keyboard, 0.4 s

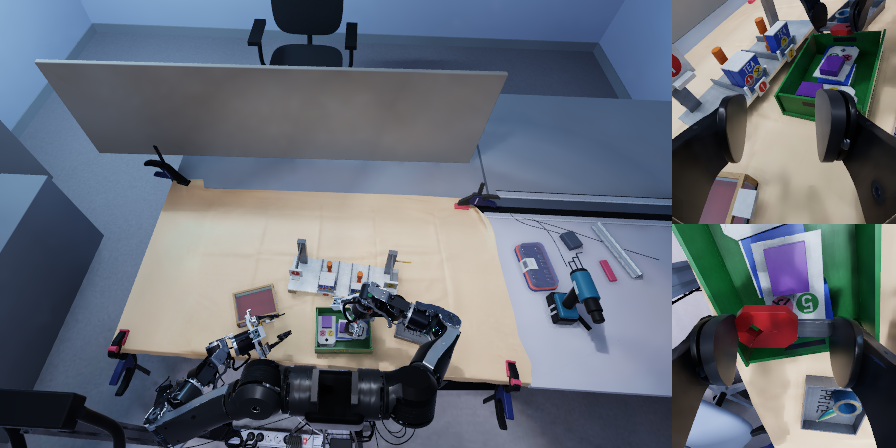R 71 1158 399, -18 98 -4, 28 9 95, 61. L -141 1102 376, 88 13 45, 42 25 -88, 47. Camera 1255, 1 83 55, 100 -1 0

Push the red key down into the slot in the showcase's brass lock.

R> a47 r26 s4 k8 e17 j27 x11 L> d43 f5 i19 e19 l2 x1
